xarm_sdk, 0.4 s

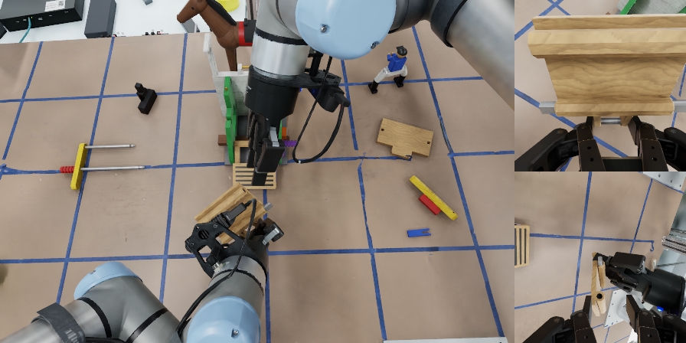R 397 4 292, -51 22 -83, -86 -19 48, 43. L 329 19 155, 59 -6 -80, 46 -79 40, 41. Camera 175 -20 791, 40 4 -91, -2 -100 -5
right.set_servo_cartesian([397.1, 3.9, 291.8, 149.9, 16.6, -86.9])
right.set_gripper_position(421)
left.set_servo_cartesian([329.4, 18.9, 154.7, 153.7, -26.3, 42.4])
left.set_gripper_position(399)

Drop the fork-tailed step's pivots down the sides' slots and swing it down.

right.set_servo_cartesian([397.2, 3.9, 291.9, 149.9, 16.6, -86.8])
right.set_gripper_position(426)
left.set_servo_cartesian([329.2, 10.2, 158.0, 153.5, -27.9, 41.2])
left.set_gripper_position(9)
